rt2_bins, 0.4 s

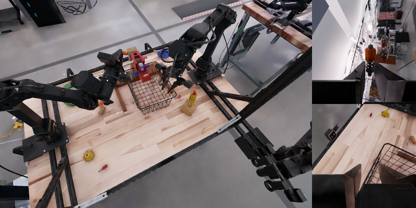R -121 -121 226, -23 61 -76, 90 43 6, 25. L 39 12 361, 69 -68 25, 18 -17 -97, 12. Camera -445 102 774, 44 -23 -87, -46 -89 1

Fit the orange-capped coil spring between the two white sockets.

0 128 128 128 128 128 128 163 127 128 128 128 128 128 255
